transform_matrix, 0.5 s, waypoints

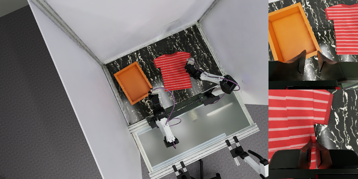R 359 -228 24, 64 -34 -69, -26 -94 23, 12. L 285 262 227, 81 -23 -54, -28 -96 0, 33. Camera 289 420 1354, 7 -2 -100, -42 -91 -1
right matrix: 0.724 -0.259 0.639 0.359 -0.034 -0.939 -0.342 -0.228 0.689 0.226 -0.689 0.024; gripper: 0.012
left matrix: 0.519 -0.276 0.809 0.285 -0.152 -0.961 -0.231 0.262 0.841 -0.003 -0.541 0.227; gripper: 0.033

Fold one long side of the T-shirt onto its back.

right matrix: 0.746 -0.257 0.614 0.369 -0.006 -0.925 -0.380 -0.185 0.666 0.279 -0.692 0.138; gripper: 0.000
left gripper: 0.034
